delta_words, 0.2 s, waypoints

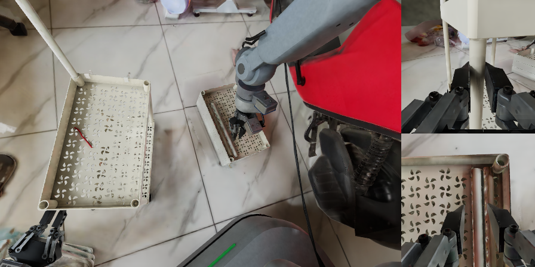R 265 628 213, 15 92 -36, -91 0 -40, 27. L -225 508 -11, 26 0 97, 97 -1 -26, 14. Camera 772, 18 93 33, 98 -19 0

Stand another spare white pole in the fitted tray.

R left 1 down 9 away 2 tipaway 0 close 1 L right 0 close 14
